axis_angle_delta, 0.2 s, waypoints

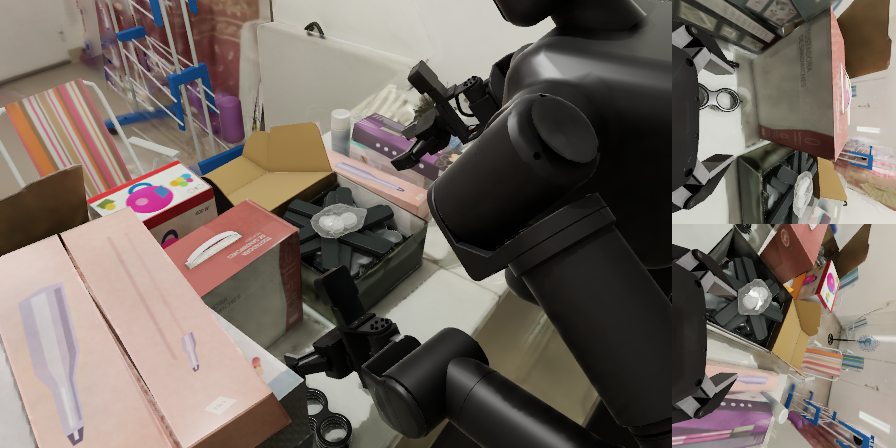R 369 -181 246, 70 26 -66, 39 -92 4, 107. L 250 224 131, 79 -13 -60, -17 -99 -1, 107. Camera -123 629 830, 48 -60 -64, -78 -62 0

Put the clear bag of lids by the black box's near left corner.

right position: 1.1 3.6 -1.4; rotation: -0.26 0.26 0.93 12.3
